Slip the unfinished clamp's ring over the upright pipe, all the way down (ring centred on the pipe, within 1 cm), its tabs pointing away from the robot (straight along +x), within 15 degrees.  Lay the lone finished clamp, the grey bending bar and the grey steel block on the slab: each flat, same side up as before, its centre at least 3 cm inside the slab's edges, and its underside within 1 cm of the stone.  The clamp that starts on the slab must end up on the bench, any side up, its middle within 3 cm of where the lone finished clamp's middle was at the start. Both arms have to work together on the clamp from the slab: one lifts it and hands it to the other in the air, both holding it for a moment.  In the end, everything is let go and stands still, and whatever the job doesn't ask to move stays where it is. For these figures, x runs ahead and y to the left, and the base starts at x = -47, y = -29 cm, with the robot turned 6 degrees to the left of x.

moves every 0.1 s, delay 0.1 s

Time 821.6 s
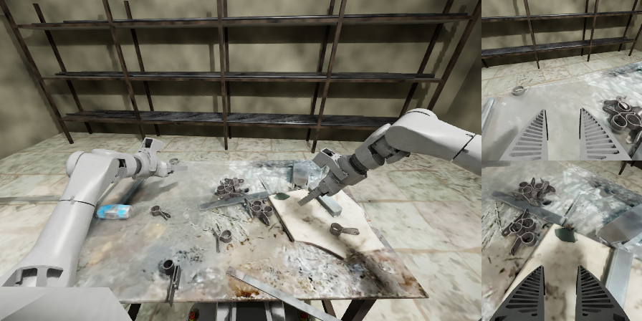C530 R557624390463587534569501573061e619552290 L433608428527553580595500468060e409577279 E500530

R433488480501468498500
R432487480501468498500
R431488480501467498500
R432491480501467498500
R432496480501468498500
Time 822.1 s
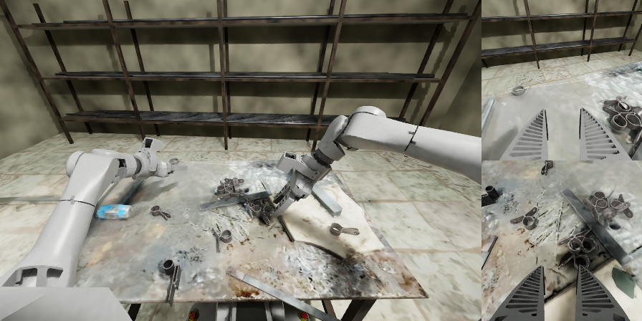C530 R526623376455589508519502598061e609549303 L433608428527553580595500468060e409577279 E500530

R433501479501468498500
R440506480502472499500
R447508482502475499500
R463508487501483499500
R474504492501488500500e481489512
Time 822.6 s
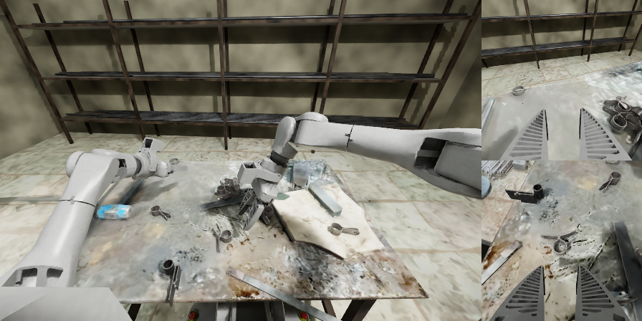C530 R499628366460591488473501596061e592548315 L433608428527553580595500468060e409577279 E500530

R488501497501494500500e493489507
R495494504
R498495503
R498496502
R498497501
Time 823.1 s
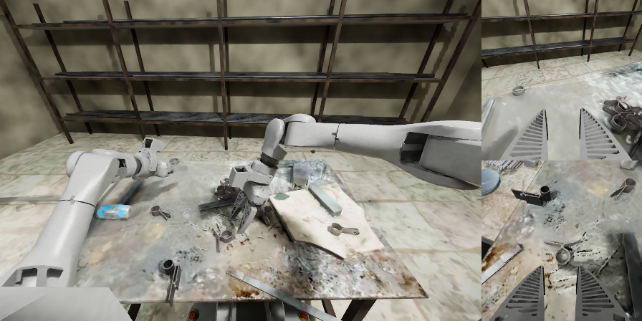C530 R495629364461591485465501594061e588546318 L433608428527553580595500468060e409577279 E500530

R498497501
R499497501
R499498500
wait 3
R496503498
R492506497
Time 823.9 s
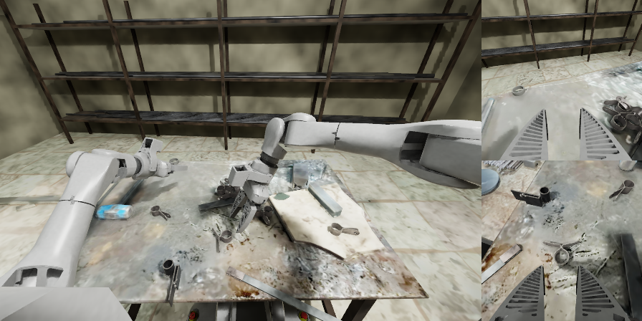C530 R495628365461591486465500594061e587546318 L433608428527553580595500468060e409577279 E500530

R486514493
R482522491e487503502
R484527489e486504502
R486522494500499499500
R491517496
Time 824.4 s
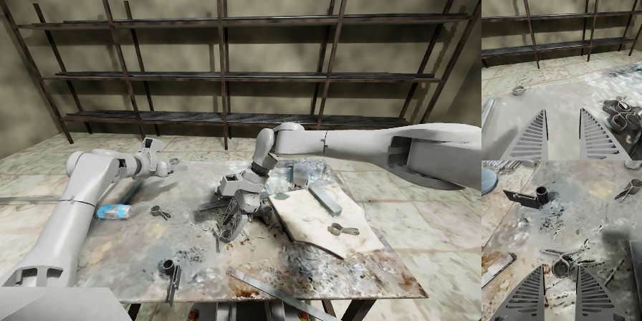C530 R487636363460591486465500594061e583547319 L433608428527553580595500468060e409577279 E500530

R497516495
R501512497
R502509497
R502507498500500499460
R503506498500500499460
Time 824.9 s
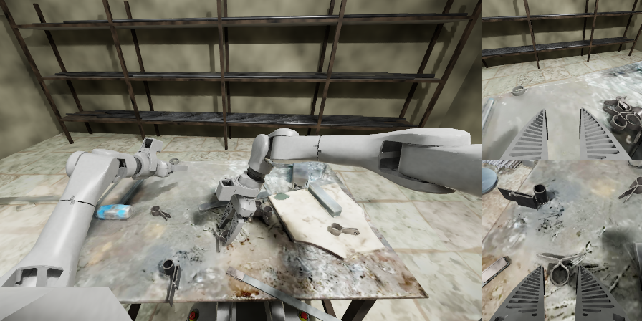C530 R485639362460591485465500594052e581549319 L433608428527553580595500468060e409577279 E500530

R503505498500500499460e501497501
R503505498500500499464e500497501
R504505498500499499464
R504505498500499499464
R504503499
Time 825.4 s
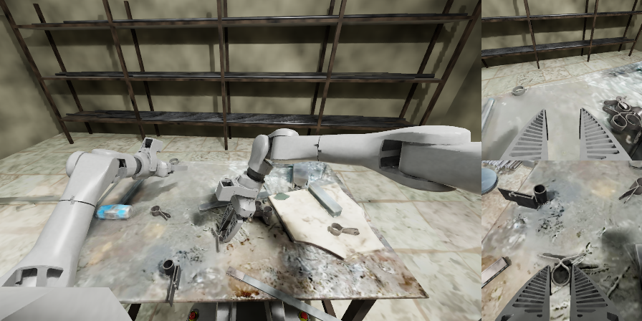C530 R484639362460590485465499594036e581548319 L433608429527553580595500468060e409577279 E500530

R504500499
R504491499
R504482499
R502475500
R501473501
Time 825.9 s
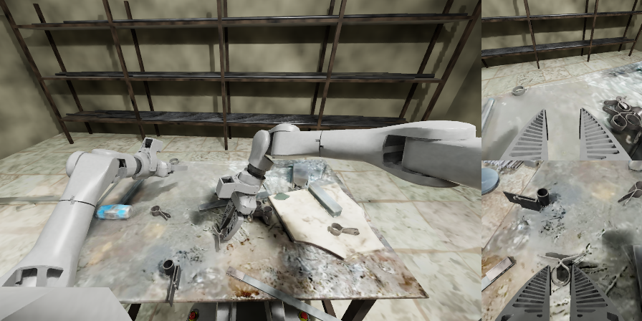C530 R485635361461591485464500593036e582546320 L433608429527553580595500468060e409577279 E500530

R501479500
R502486500e503485504
R502493500e502489503
R502497502
hold
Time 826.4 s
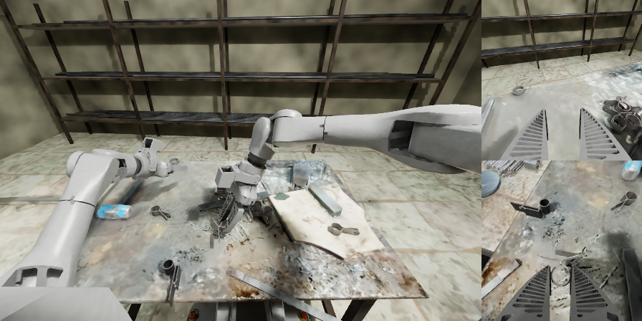C530 R485627362461591485464500593036e584540321 L433608429527553580595500468060e409577279 E500530

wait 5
R507499503500503500490
R513497506500506500490
R528492514500512500490
R538487521500517500490
R553488528500522499490
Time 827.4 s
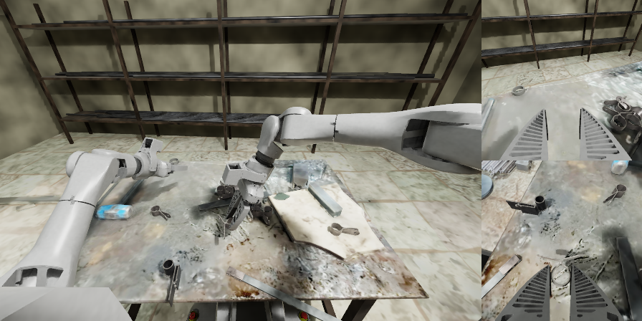C530 R492625365459591489475500597036e590539319 L433608429527553580595500468061e409577279 E500530

R560491531500524500490
R564496532500526500490
R565501530499527500490
R566505528499526499490
R566506528499526499490
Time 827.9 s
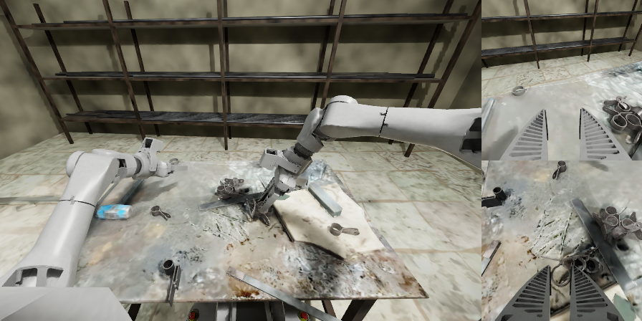C530 R521621381459591508517499599036e606538311 L433608429527553580595500468061e409577279 E500530

R565506527499526500490
R565508528499526500490
R560514525499524500490e508513487
R553518521499521500490e503515490
R542528511497517500490
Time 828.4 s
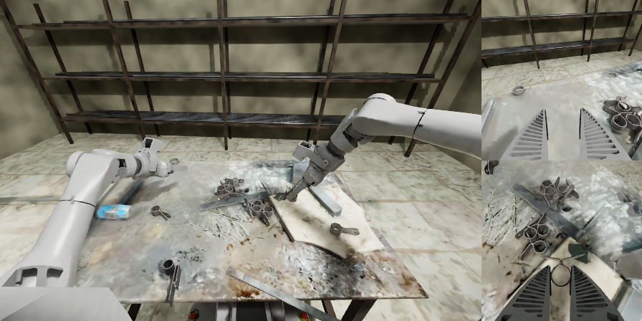C530 R550623396465590525556499583036e613541304 L433608429527553580595500468061e409577279 E500530

R533530509498513500490
R521526506499509500490
R513522504499506500490
R505516501
R501511500
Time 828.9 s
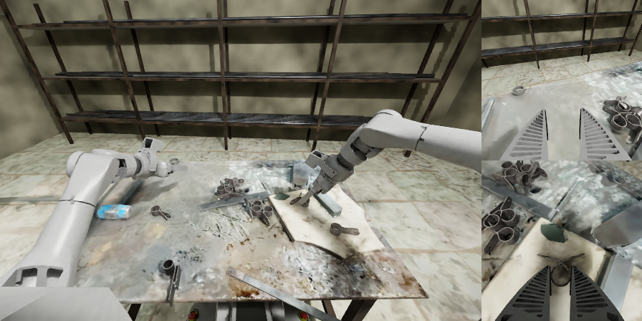C530 R563634401471591529570500571036e613546301 L433608429527553580595500468061e409577279 E500530

R499507500
R500506500
R500505498500500500518
R501505498500500500518
R501505497499500500517
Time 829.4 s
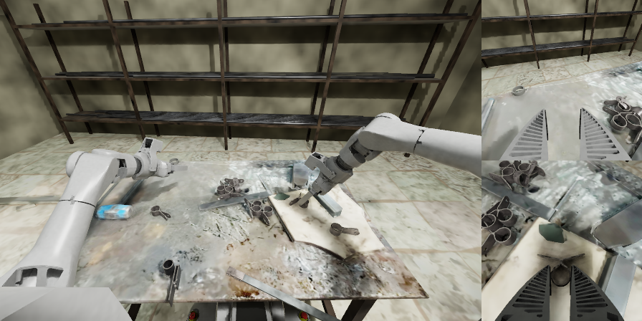C530 R562636401470591530570500571043e612547301 L433608429527553580595500468061e409577279 E500530

R501503498
R501502499
R501502499
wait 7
R501495499
R502491498
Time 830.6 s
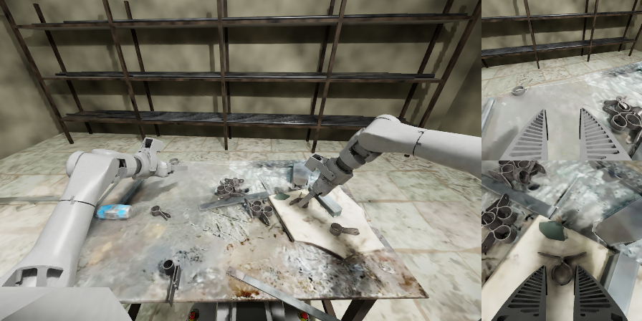C530 R563637401470591529570501571052e612547301 L433608429527553580595500468061e409577279 E500530

R505479496
R507468495501499500500
R517463487501495501492
R526464479501491501492
R541473469502485500495
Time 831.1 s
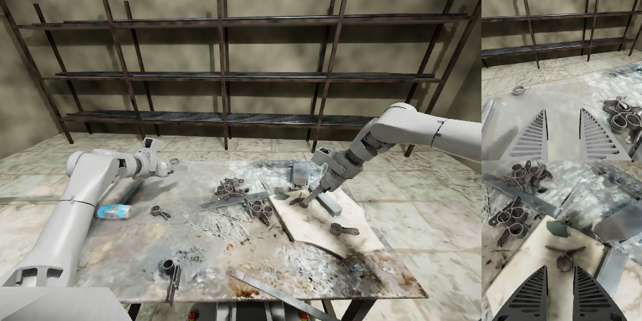C530 R567627395468591526566502575047e618542296 L433608429527553580595500468061e409577279 E500530

R548480461503480501500
R554489455502478502500
R557494453502477502500
R553500457502479501500
R546504460501482501500
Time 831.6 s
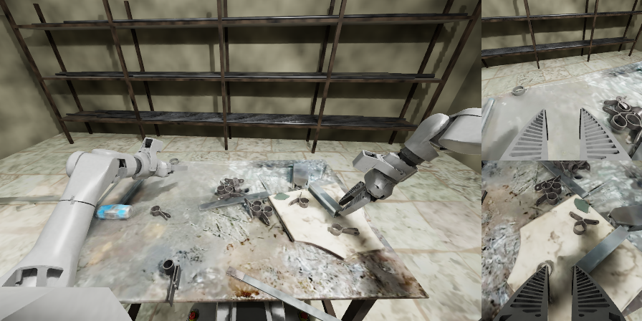C530 R590622373458590514534501594044e630536278 L433608429527553580595500468061e409577279 E500530

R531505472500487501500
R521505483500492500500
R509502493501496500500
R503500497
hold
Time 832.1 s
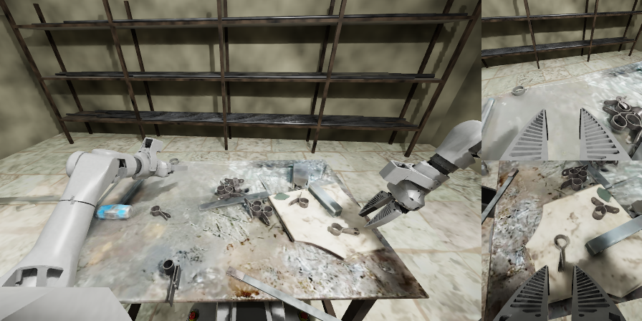C530 R602623363456589508517500598044e632535273 L433608428527553580595500468061e409577279 E500530

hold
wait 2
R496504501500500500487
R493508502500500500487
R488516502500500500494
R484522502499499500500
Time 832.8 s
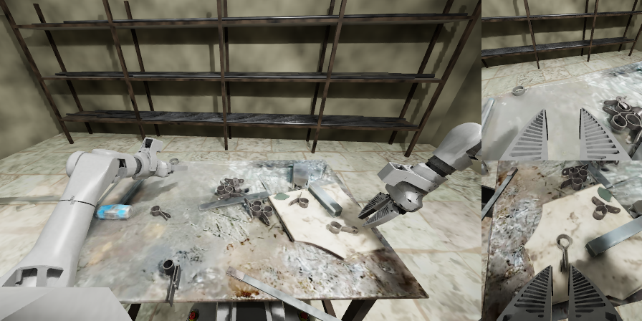C530 R601626363456589508517500599030e632536273 L433608428527553580595500468061e409577279 E500530

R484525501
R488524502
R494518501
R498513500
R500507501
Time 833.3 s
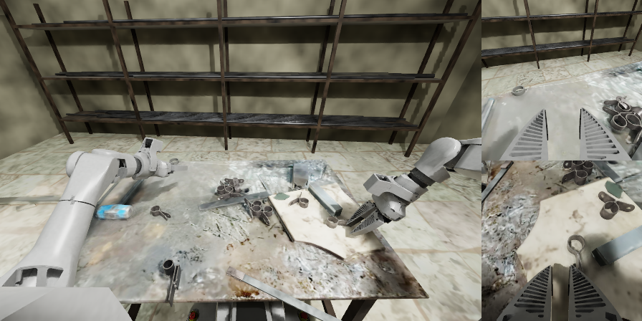C530 R595636364456589507516501599030e630539276 L433608429527553580595500468061e409577279 E500530

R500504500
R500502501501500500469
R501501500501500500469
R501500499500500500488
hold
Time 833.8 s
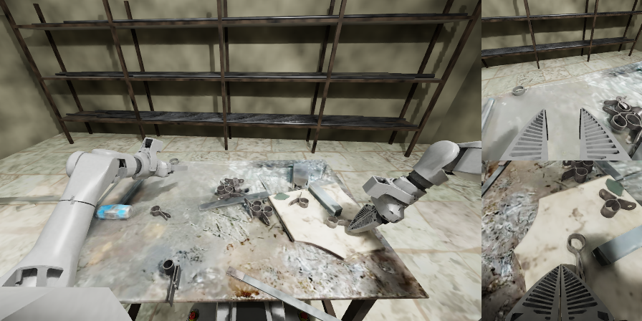C530 R595637364456589507516500599000e630540276 L433608429527553580595500468061e409577279 E500530

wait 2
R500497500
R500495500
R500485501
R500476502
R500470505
